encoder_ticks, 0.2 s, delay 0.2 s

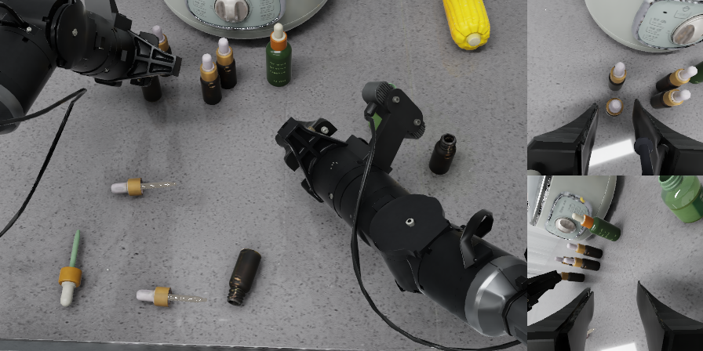R joints 33 99 -61 80 -9 -11, 416 -34 74, 76 38 -52, -19 -65 -74, 42. L joints -15 118 -107 -4 49 0, 523 158 84, 55 -15 -82, -25 -97 1, 33. Camera 11 -15 690, 51 4 -86, 3 -100 -2
2423,3169,1359,2958,1946,1927,42,1877,3386,828,1999,2604,2045,33

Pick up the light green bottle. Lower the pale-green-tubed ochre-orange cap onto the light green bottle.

2455,3207,1368,2924,1768,1835,43,1862,3263,963,2055,2615,1971,34
